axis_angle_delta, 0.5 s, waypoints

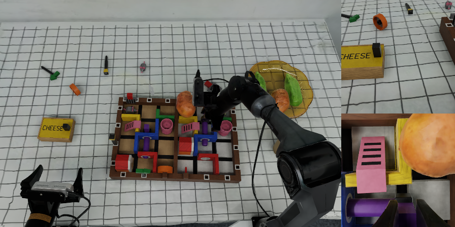R 349 -140 87, 10 31 -95, 99 -8 8, 14. L 172 281 132, 93 -8 -37, -11 -99 -5, 102. Camera 0 -2 866, 42 -3 -91, -4 -100 2

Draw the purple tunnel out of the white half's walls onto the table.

right position: 1.5 0.0 0.3; rotation: -0.82 -0.43 0.39 0.4; gripper: 0.0
left position: 0.0 0.0 0.0
